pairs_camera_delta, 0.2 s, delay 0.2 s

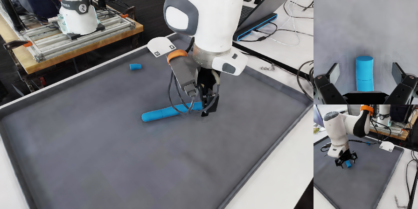R 134 4 642, -1 70 71, 21 70 -68, 87. Camera 478, 1 -70 -71

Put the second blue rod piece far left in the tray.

position x=-1 y=-2 z=+0 rotation rx=+0.1 ry=+0.0 rz=+0.0 grip=+1
